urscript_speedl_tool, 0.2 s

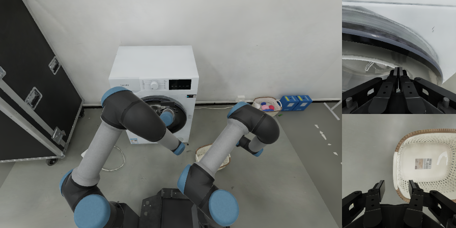R 532 1259 676, -6 100 -2, -95 -6 -30, 43. L -1 897 777, 7 61 79, 100 -7 -3, 1. Camera 1530, 1 78 63, 100 -1 0

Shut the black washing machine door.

speedl(in_tool([0.000, 0.000, 0.000, 0.00, 0.00, 0.00]), a=5) # right
rq_move(129) # right
speedl(in_tool([0.007, -0.002, 0.013, 0.00, 0.00, 0.00]), a=5) # left
rq_move(255) # left
